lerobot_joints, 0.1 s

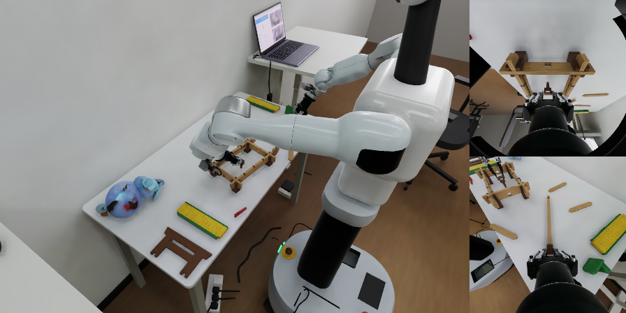R joints -8 17 -59 70 47 -6 -41, 457 -459 21, 32 37 -87, 76 -65 0, 22. L joints -25 -75 113 -59 104 20 -44, 509 -20 60, -13 -69 -71, 98 -19 0, 25. Camera -2 800 962, 41 -62 -67, -84 -55 0
{"right_j1.pos": -7.9, "right_j2.pos": 16.6, "right_j3.pos": -59.4, "right_j4.pos": 69.7, "right_j5.pos": 47.3, "right_j6.pos": -6.2, "right_j7.pos": -40.7, "right_grip.pos": 26, "left_j1.pos": -25.5, "left_j2.pos": -74.6, "left_j3.pos": 113.1, "left_j4.pos": -58.9, "left_j5.pos": 103.6, "left_j6.pos": 20.4, "left_j7.pos": -43.9, "left_grip.pos": 29}

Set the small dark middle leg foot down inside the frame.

{"right_j1.pos": -8.1, "right_j2.pos": 16.9, "right_j3.pos": -59.5, "right_j4.pos": 69.3, "right_j5.pos": 47.3, "right_j6.pos": -6.0, "right_j7.pos": -40.6, "right_grip.pos": 0, "left_j1.pos": -25.5, "left_j2.pos": -74.6, "left_j3.pos": 113.1, "left_j4.pos": -58.9, "left_j5.pos": 103.6, "left_j6.pos": 20.4, "left_j7.pos": -43.9, "left_grip.pos": 0}
